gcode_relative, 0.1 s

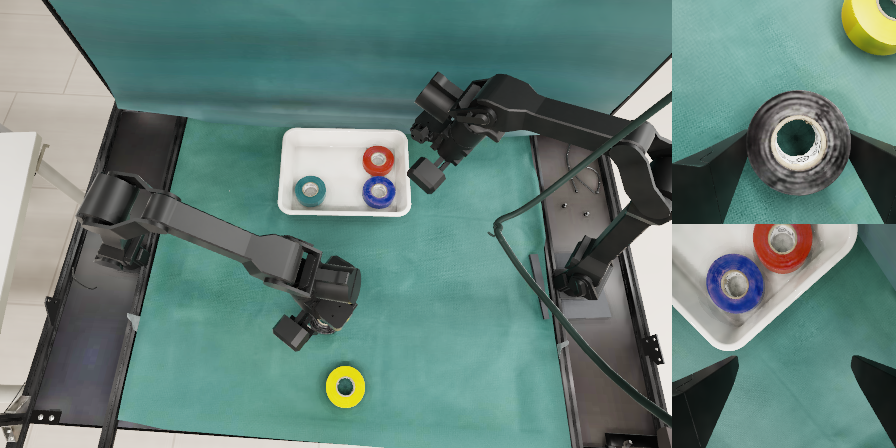R 201 -163 126, 11 14 -98, 78 -62 0, 86. L -100 43 33, -19 -28 -94, -83 56 0, 67. Camera -242 20 865, 38 2 -93, 6 -100 1

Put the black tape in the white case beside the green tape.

T1 G91 G1 X0.0 Y0.0 Z0.0 A0.0 B0.0 C0.0 S86.0
T2 G91 G1 X20.5 Y-0.9 Z9.4 A-0.1 B0.0 C-0.3 S25.2
